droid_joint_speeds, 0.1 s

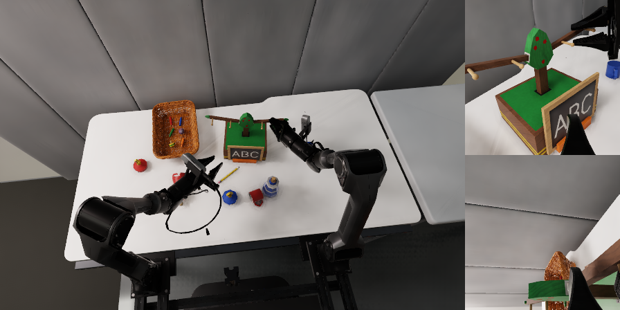R joints 1 115 -44 -36 -60 94, 465 -170 176, 85 50 -17, -6 -22 -97, 29. L joints -28 92 -25 20 -55 -2, 313 53 193, 67 -71 -22, -74 -67 -6, 32. Camera -80 21 982, 47 -3 -88, -9 -100 -1

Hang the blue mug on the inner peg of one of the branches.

[-0.17, -0.60, 0.47, -0.28, 0.26, -0.44, 0.30, 0.00, 0.00, 0.00, 0.00, 0.00, 0.00, 0.69]
